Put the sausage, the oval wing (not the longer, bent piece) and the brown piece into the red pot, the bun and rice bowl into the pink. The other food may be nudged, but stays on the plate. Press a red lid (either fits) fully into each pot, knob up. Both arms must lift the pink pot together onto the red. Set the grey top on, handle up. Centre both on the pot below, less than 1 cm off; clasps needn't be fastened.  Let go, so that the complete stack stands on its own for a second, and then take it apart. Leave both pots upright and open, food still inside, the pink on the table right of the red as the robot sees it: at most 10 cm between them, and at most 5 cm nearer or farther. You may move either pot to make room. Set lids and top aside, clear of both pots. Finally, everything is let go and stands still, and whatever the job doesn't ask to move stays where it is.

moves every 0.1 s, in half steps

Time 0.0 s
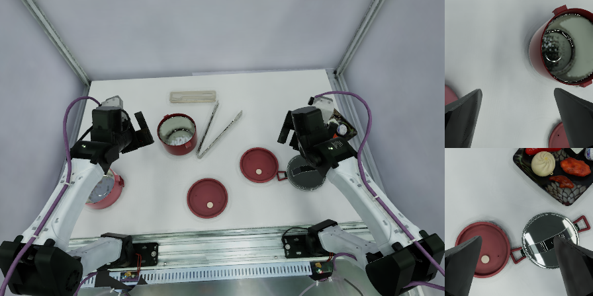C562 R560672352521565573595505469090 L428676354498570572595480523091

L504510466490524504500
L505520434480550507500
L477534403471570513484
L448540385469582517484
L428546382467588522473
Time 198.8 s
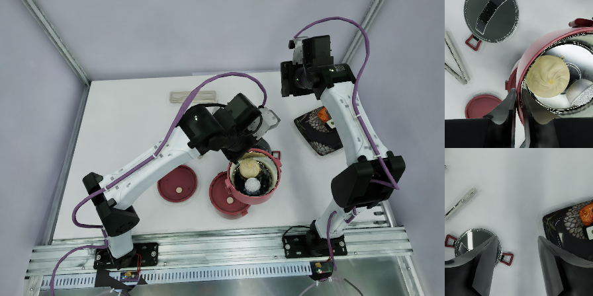C562 R553658389488572568599500516051 L515660331547583529553500416009

L634480503511476477492
L644484511513474471492
L620530512509472478492
L599570513505472488492
L571606514498472498492
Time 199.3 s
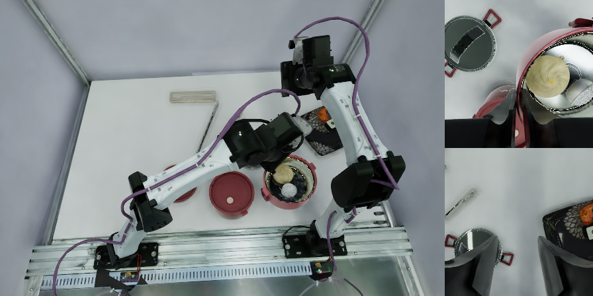C562 R553658389488572568599500516051 L537667327548581534561497421009

L559626517498472504492
L551634523498474504492
L547630524502478502492
L533610522504482498492
L523590517506488494492
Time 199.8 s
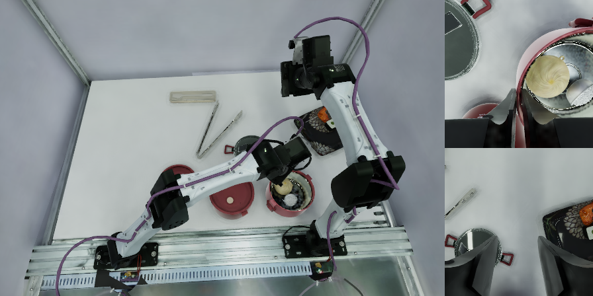C562 R553658389488572568599500516051 L542696328535587534570499429009

L513568513506492494492
L509556510508494492492
L509534510508496492492
L509524510508496492492
L506510510508496494493
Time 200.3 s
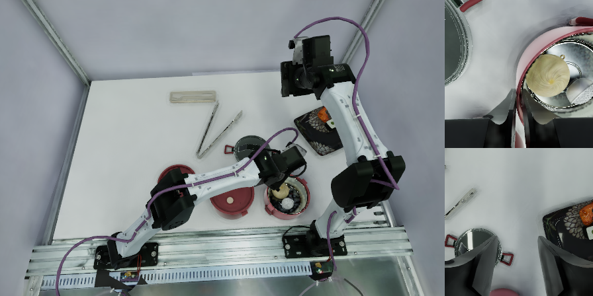C562 R553658389488572568599500516051 L542705328535587534571499430009

L504510508506496496492
L502510508506496498492
L500510508506496498493
L500510508506496498493
L500510508506496498492
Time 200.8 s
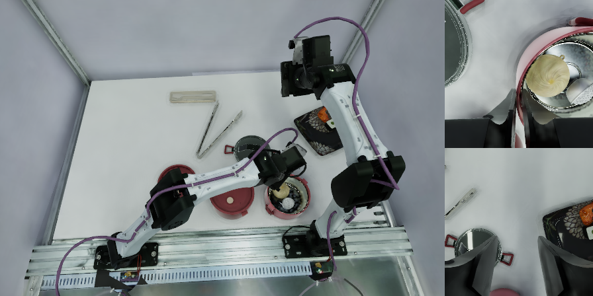C562 R553658389488572568599500516051 L543705328535587535571499430009

L500510506506496498527
L500510506504498500527
L498510506504498500523
L494504504
L492504502
